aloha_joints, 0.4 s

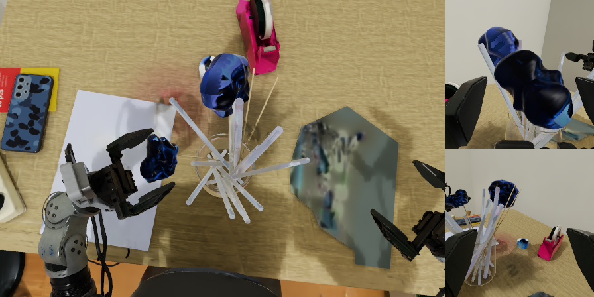R joints 7 -44 -47 -14 59 13 77, 212 -227 269, 58 81 10, 81 -59 7, 82. L joints 2 16 26 -36 -47 25 -61, 219 103 230, 51 -79 35, -86 -49 13, 82. Camera 149 19 701, 20 -1 -98, 12 -99 4
[0.029, 0.285, 0.455, -0.637, -0.823, 0.435, -1.066, 1.00, 0.128, -0.775, -0.812, -0.249, 1.032, 0.232, 1.343, 1.00]

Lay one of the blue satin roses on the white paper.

[-0.027, 0.273, 0.393, -0.669, -0.797, 0.473, -0.977, 1.00, 0.128, -0.775, -0.812, -0.249, 1.032, 0.232, 1.343, 1.00]
